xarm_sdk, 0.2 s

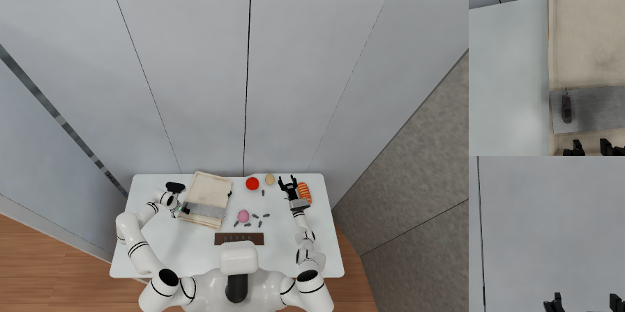R 575 -267 182, 98 20 3, 20 -98 -9, 62. L 414 286 91, 18 -9 -98, -23 -97 4, 28. Camera -83 1 1403, 55 1 -84, 0 -100 -1
right.set_servo_cartesian([574.9, -267.0, 182.0, -69.4, -84.7, -98.8])
right.set_gripper_position(850)
left.set_servo_cartesian([414.3, 286.4, 91.2, 177.4, -11.4, -12.8])
left.set_gripper_position(382)

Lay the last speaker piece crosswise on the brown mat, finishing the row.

left.set_servo_cartesian([418.0, 293.7, 88.4, 177.4, -11.4, -13.2])
left.set_gripper_position(384)
